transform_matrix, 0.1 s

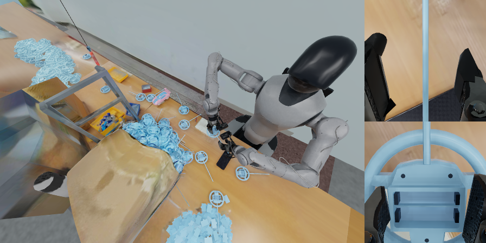R 308 -211 176, 13 49 -87, 97 -24 0, 56. L 337 -101 190, -17 -69 -70, -97 24 0, 45. Camera 810 -7 1143, -33 -39 -86, -76 65 0
right matrix: 0.209 0.970 0.125 0.308 0.839 -0.244 0.486 -0.211 0.502 0.003 -0.865 0.176; gripper: 0.056
left matrix: -0.173 -0.970 -0.172 0.337 -0.683 0.244 -0.689 -0.101 0.710 -0.001 -0.704 0.190; gripper: 0.045

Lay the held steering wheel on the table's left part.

right matrix: 0.210 0.970 0.124 0.308 0.839 -0.244 0.486 -0.211 0.502 0.002 -0.865 0.176; gripper: 0.016
left matrix: -0.171 -0.971 -0.168 0.338 -0.690 0.240 -0.684 -0.100 0.704 -0.002 -0.710 0.181; gripper: 0.046
